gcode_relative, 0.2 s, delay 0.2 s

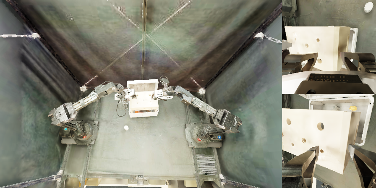R 210 -93 289, 14 50 -86, 15 -87 -48, 55. L 202 75 293, 1 -47 -88, -7 88 -47, 54. Camera -175 8 1137, 44 0 -90, 2 -100 1

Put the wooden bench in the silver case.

T1 G91 G1 X5.5 Y0.4 Z-0.7 A0.1 B0.2 C0.3 S54.6
T2 G91 G1 X5.0 Y-0.5 Z-0.7 A-0.1 B0.3 C0.3 S52.1
